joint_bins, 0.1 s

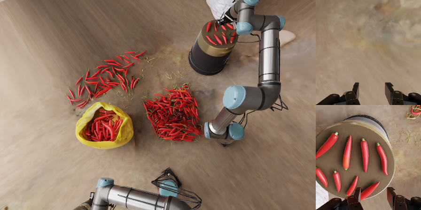R joints 48 -76 63 -98 -81 -26, 612 -618 468, 36 -12 -92, 25 97 -3, 50. L joints 133 -96 114 -107 -90 -6, 220 689 217, 0 0 -100, -76 65 0, 49. Camera 200 232 1328, 24 -19 -95, -61 -79 0

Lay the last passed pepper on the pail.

128 128 128 127 128 129 146 128 128 128 128 128 128 144
